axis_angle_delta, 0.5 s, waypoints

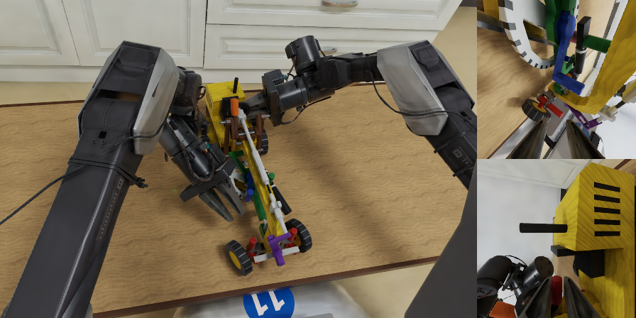R 459 14 414, -11 96 -27, 2 -27 -96, 15. L 253 63 391, -69 -53 -49, -8 -62 78, 26. Camera -39 181 992, 54 -20 -81, -19 -97 12

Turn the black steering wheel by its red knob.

right position: 0.5 -0.6 3.2; rotation: 0.49 -0.67 -0.55 1.2; gripper: 1.4
left position: 0.0 0.0 0.0; rotation: 0.41 0.82 0.40 0.1; gripper: 2.6
